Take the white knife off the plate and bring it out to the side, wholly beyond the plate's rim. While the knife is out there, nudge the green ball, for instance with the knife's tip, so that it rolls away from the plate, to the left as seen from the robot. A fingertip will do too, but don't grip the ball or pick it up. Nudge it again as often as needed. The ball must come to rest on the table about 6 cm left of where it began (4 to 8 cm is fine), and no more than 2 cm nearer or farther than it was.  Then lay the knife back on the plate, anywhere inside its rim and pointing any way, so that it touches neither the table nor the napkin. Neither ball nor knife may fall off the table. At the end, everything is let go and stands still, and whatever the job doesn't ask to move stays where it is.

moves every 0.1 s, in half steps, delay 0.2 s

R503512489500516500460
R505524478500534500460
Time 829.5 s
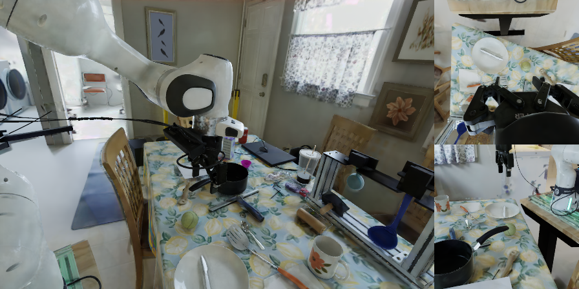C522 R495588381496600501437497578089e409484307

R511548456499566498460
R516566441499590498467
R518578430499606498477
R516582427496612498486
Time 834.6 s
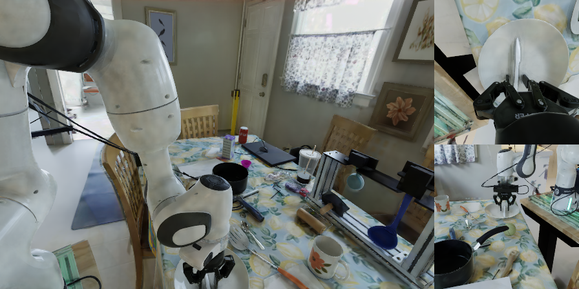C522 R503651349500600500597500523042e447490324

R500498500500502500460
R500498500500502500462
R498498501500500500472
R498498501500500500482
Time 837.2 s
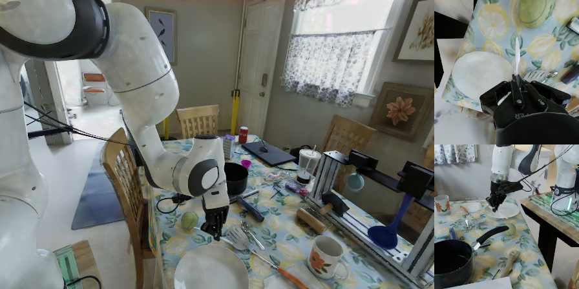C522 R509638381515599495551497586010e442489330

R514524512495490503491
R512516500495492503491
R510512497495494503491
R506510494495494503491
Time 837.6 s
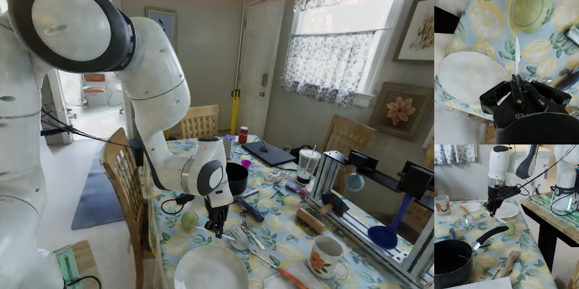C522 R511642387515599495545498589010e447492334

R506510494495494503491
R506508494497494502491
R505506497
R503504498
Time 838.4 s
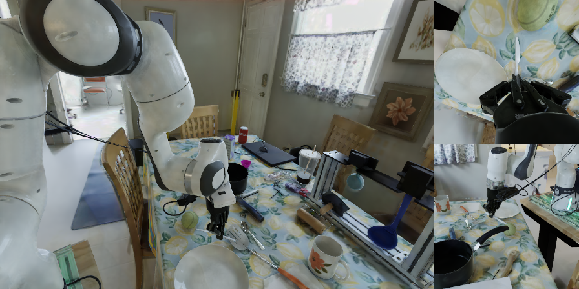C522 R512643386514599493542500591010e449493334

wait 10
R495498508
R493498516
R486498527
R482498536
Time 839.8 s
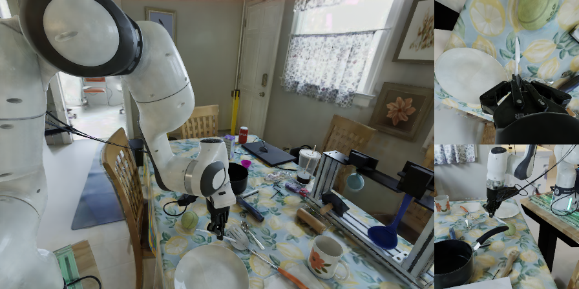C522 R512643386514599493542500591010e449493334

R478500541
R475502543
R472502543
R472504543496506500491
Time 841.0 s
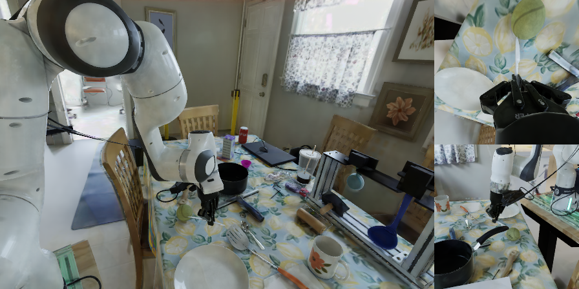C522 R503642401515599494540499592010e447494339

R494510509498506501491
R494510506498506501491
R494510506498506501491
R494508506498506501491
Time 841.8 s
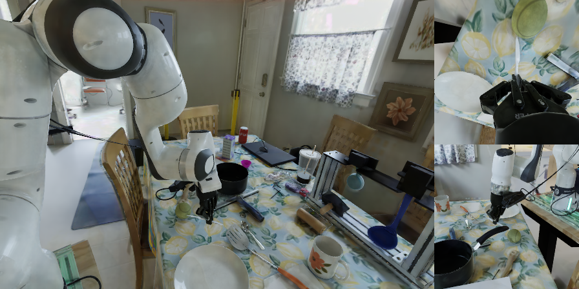C522 R502643403514599494541500591010e448494340

hold
hold
hold
hold
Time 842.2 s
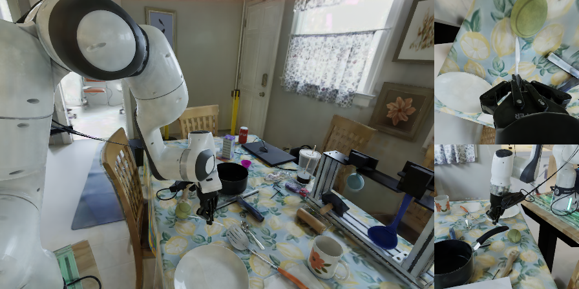C522 R502643403514599493542500591010e448495340

hold
R503488482502500503491
R506476464502500508491
R513468422506498513491
R519460385509496518491
R522464348510496520491
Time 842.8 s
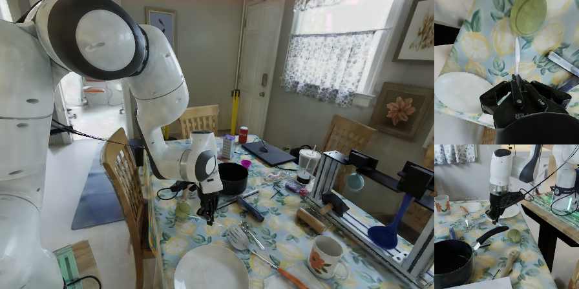C522 R503643401512599493544501590010e448494339

R521468328511494519491
R519480320509494511491
R517490321505494504491
R512518347502494499491
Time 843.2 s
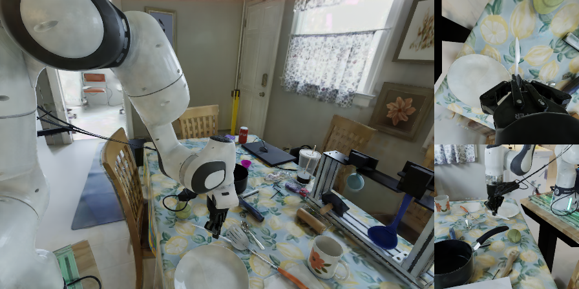C522 R509640381501600498545502589010e446491331

R510544374502494496491
R504556422504494495491
R502562454504492495491
R502550480502492496491
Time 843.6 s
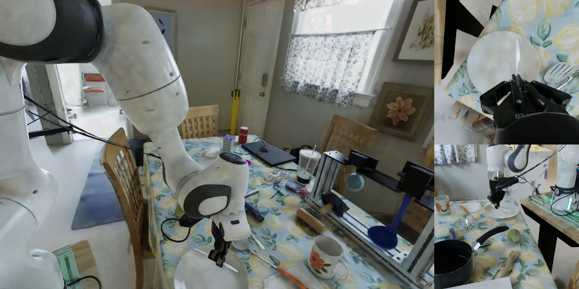C522 R511643359498600498545502589010e445490325

R505536492502492496491
R507520496502494496491
R511508498502494496491
R512502497501494495491
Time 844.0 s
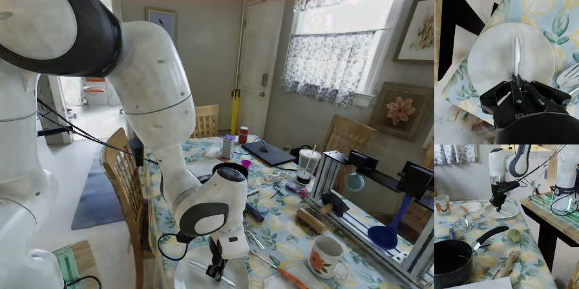C522 R510650355498600499544502590009e451492325

R512500497501494495491
R510500497501494495491
R510500497502496496491
R507502496
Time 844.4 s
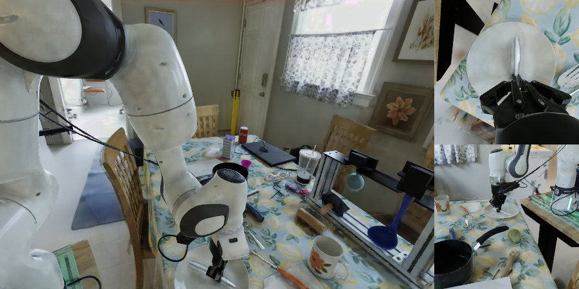C522 R511650355498600499544502590009e451492326

R504502495
R502502496
hold
hold
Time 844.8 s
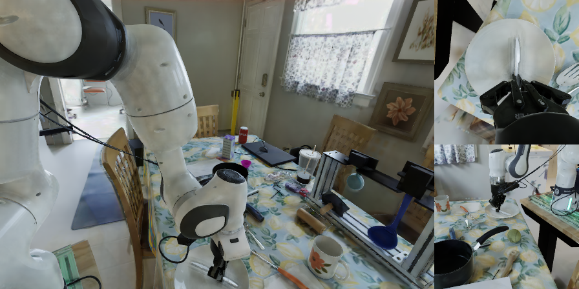C522 R512650355499600499543501590009e452492325

hold
hold
hold
hold
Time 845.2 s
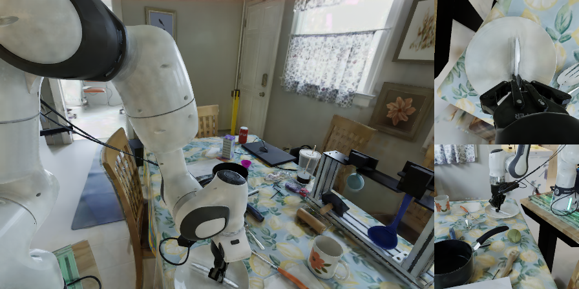C522 R512650355500600499542501591009e452493325

hold
hold
hold
hold
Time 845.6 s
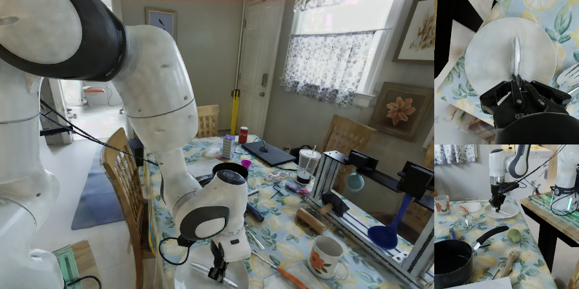C522 R512650355499600500542501591009e452493325

hold
R499498498499500498540
R499498498499500498540
R500490500500500500540
R500482500500500500540
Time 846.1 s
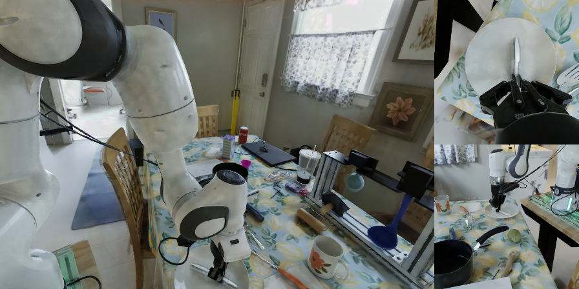C522 R512650355500600500542501591021e452492325

R500456500500502500540
R500428500500502500540
R496400498500500500540
R492382495498500501530
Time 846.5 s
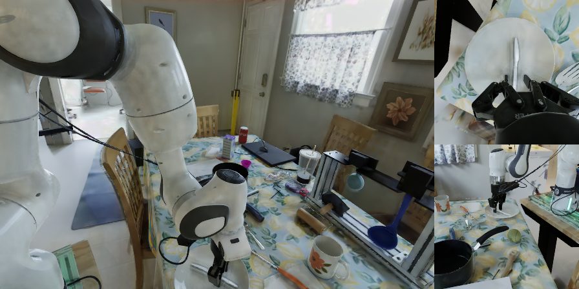C522 R512649355500600500542500591053e450492325

R487384494498500501521
R484394493499500503512
R481422495
R482444497
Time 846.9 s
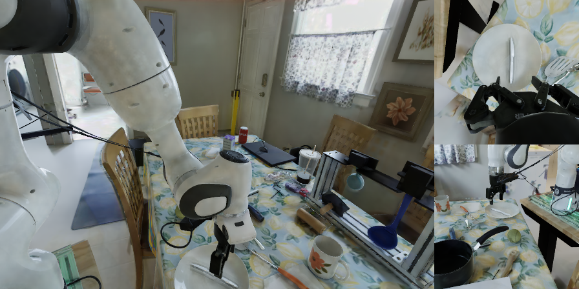C522 R514633355501600500542500591089e438487323

R481466500
R482482501
R484488505
R486492504
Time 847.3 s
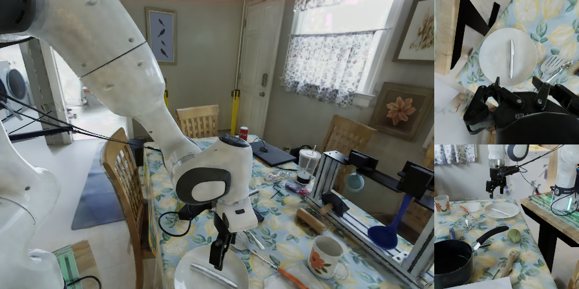C522 R513628354502600499542500591089e430485321

R487490506
R487490506
R490490506
R494492506
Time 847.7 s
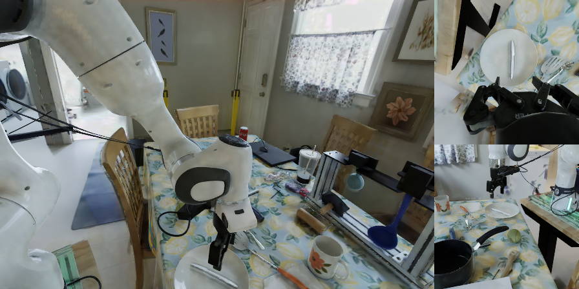C522 R513628354501600499542500591089e430485321

R498494504
R499498503
hold
hold
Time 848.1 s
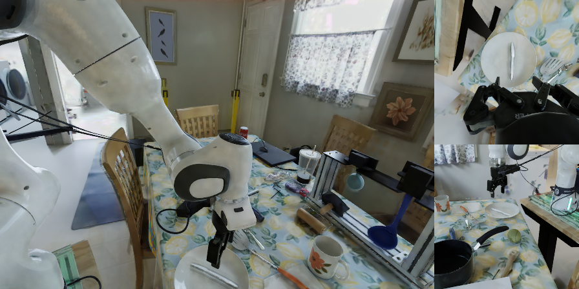C522 R511626355500600500542500591089e428485321

hold
hold
hold
hold
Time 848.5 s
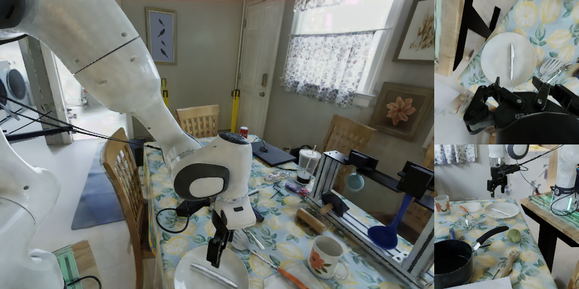C522 R511626355500600500542500591089e428485321

hold
hold
hold
hold
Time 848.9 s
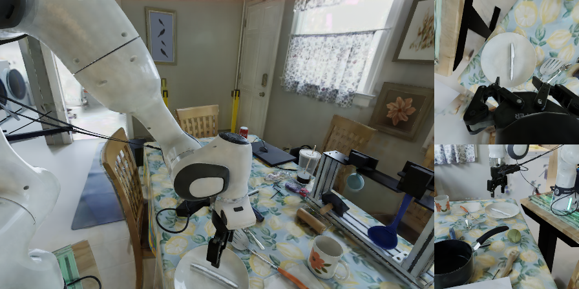C522 R511626355500600500542500591089e428485321

hold
hold
hold
hold
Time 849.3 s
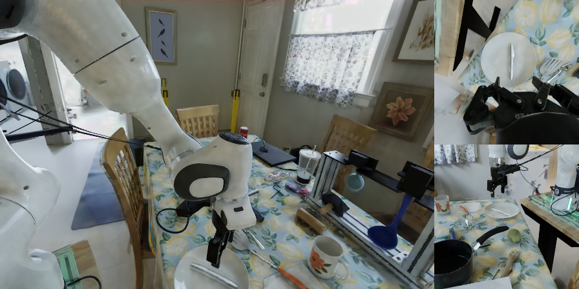C522 R512626355500600500542500591089e428485321

done
